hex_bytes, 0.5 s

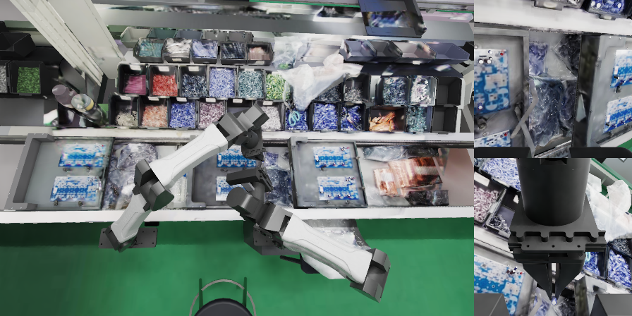R 129 700 183, 13 34 93, 86 -51 6, 23. L 133 709 227, 52 85 6, 85 -52 6, 3. Camera 956, 6 95 31, 100 -6 0

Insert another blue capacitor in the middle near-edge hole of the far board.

7FB8038538027FE7F9ADF8037FE8058017FC7F8FFF
